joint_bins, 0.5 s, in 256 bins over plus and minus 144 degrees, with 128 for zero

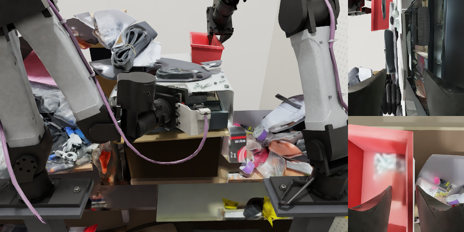R joints 20 120 117 -39 10 14, 529 -138 1367, 75 9 -66, 6 -100 -6, 34. L joints -78 91 19 64 -42 79, 205 14 1299, 81 -58 -10, -14 -1 -99, 53. Camera -383 8 1584, 87 1 -50, 0 -100 -1

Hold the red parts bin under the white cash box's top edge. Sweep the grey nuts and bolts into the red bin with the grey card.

128 128 128 128 128 128 99 128 128 128 128 128 128 153
